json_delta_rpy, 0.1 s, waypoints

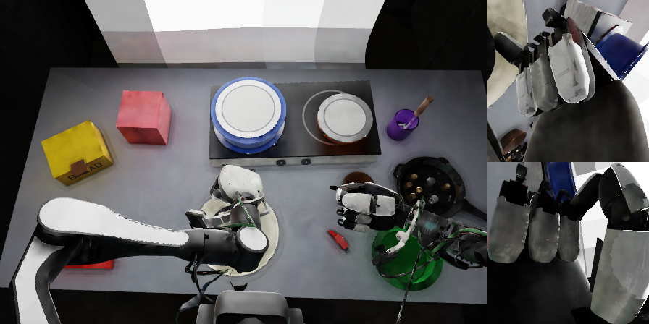R 343 -172 179, 42 59 69, -46 -51 72, 0, tips 44 84 62, 45 58 67, 26 75 5, 39 74 -10, 51 73 -28. L 356 49 30, -10 1 -100, 100 2 -10, 15, tips 20 -92 75, 19 -50 76, 18 -73 13, 35 -73 3, 51 -72 -7. Camera 150 -8 870, 36 4 -93, 2 -100 -4

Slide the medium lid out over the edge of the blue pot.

{"right": {"position": {"x": -0.3, "y": 0.4, "z": 0.7}, "rotation": {"roll": -0.2, "pitch": 0.0, "yaw": 0.2}, "thumb": {"thumb_x": 0.0, "thumb_y": 0.3, "thumb_z": 0.1}, "index": {"index_x": 0.1, "index_y": -0.4, "index_z": 0.2}}, "left": {"position": {"x": 0.8, "y": 0.2, "z": 0.9}, "rotation": {"roll": -0.3, "pitch": -0.1, "yaw": 1.0}, "grip": 0.24, "index": {"index_x": 0.0, "index_y": 0.4, "index_z": 0.2}}}
